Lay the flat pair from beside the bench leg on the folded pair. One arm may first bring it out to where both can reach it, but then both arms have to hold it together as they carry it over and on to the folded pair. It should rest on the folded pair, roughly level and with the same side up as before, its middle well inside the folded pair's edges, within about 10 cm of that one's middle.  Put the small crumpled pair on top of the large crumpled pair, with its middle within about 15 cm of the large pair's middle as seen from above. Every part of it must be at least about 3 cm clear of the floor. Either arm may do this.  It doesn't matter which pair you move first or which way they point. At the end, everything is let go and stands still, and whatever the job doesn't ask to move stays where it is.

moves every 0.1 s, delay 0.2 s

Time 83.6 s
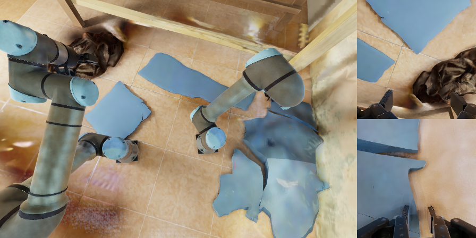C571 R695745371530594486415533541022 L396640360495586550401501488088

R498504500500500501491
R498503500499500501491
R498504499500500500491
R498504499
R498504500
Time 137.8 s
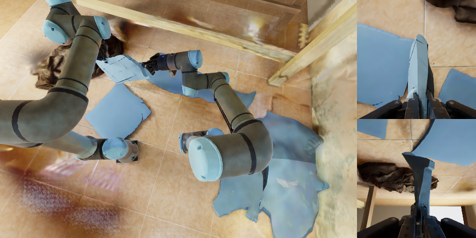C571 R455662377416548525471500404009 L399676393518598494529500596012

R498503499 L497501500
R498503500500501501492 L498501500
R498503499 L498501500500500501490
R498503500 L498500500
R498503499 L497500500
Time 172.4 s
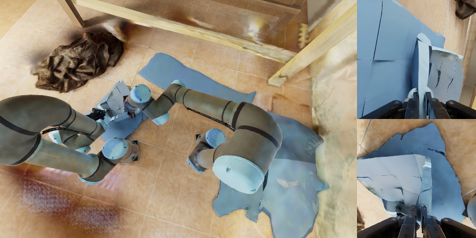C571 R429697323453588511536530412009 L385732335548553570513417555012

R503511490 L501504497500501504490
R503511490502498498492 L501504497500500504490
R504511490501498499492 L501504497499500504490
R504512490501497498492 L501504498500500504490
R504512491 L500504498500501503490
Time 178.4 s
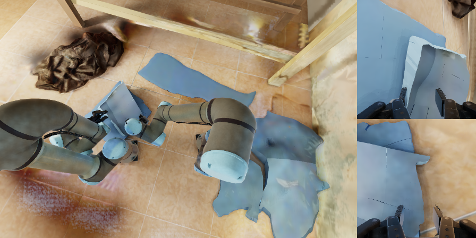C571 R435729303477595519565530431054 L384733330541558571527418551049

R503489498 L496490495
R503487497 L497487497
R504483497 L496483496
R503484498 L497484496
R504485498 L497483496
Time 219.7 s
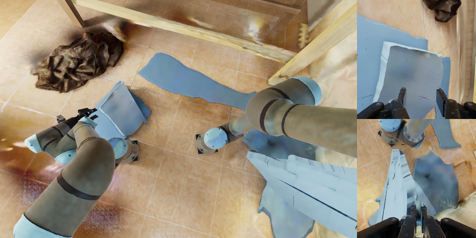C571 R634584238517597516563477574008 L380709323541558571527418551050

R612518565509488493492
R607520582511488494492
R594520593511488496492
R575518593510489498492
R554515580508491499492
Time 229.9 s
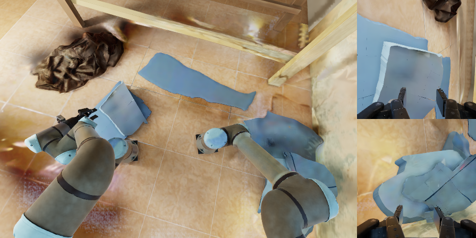C571 R651657143522585548535448577050 L380709323541558571527418551050

hold
hold
hold
hold
hold
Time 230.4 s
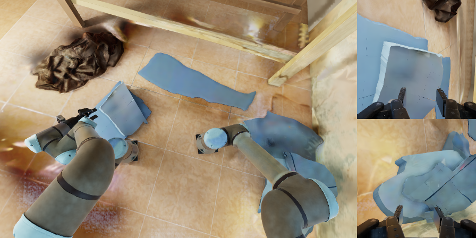C571 R651657143522585548535448577050 L380709323541558571527418551050

done
